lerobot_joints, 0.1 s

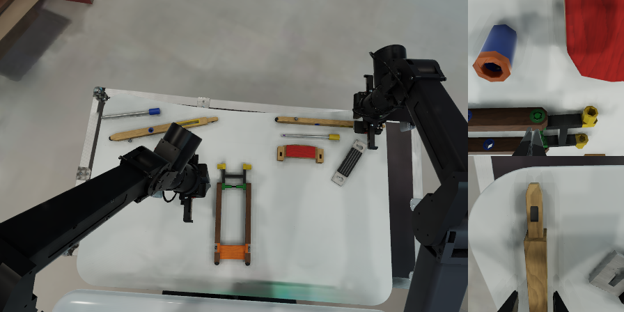R joints 2 146 122 -62 0 92, 499 -281 23, 1 0 -100, -100 0 -1, 24. L joints -28 114 66 -28 16 -122, 317 70 46, 1 -37 -93, 100 4 0, 0. Camera 226 3 759, 22 1 -98, 7 -100 0
{"right_j1.pos": 2.0, "right_j2.pos": 146.0, "right_j3.pos": 121.7, "right_j4.pos": -61.6, "right_j5.pos": -0.2, "right_j6.pos": 92.4, "right_grip.pos": 27, "left_j1.pos": -28.4, "left_j2.pos": 114.2, "left_j3.pos": 65.7, "left_j4.pos": -27.6, "left_j5.pos": 16.4, "left_j6.pos": -122.1, "left_grip.pos": 0}

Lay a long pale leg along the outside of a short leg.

{"right_j1.pos": 1.9, "right_j2.pos": 146.8, "right_j3.pos": 121.8, "right_j4.pos": -61.4, "right_j5.pos": -0.3, "right_j6.pos": 92.1, "right_grip.pos": 28, "left_j1.pos": -28.4, "left_j2.pos": 114.2, "left_j3.pos": 65.7, "left_j4.pos": -27.6, "left_j5.pos": 16.4, "left_j6.pos": -122.1, "left_grip.pos": 0}
